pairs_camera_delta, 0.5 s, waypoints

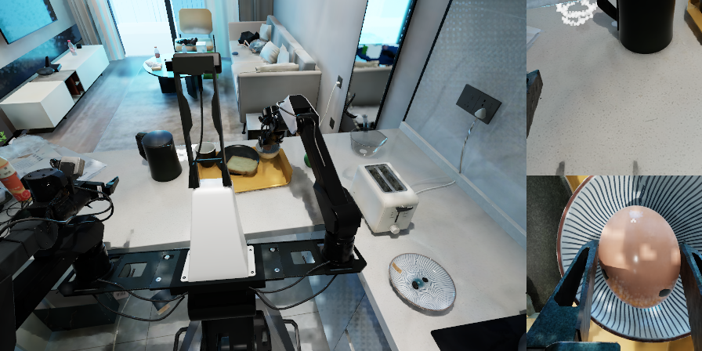R 17 -142 1230, -21 22 95, 95 -20 25, 44. L -464 6 745, -5 -45 89, 99 8 9, 101. Camera 777, 1 -76 -65

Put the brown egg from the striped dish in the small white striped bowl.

R: position x=+1 y=+15 z=+20 rotation rx=+0.1 ry=+0.5 rz=+0.2 grip=-7 | L: position x=+0 y=+0 z=+0
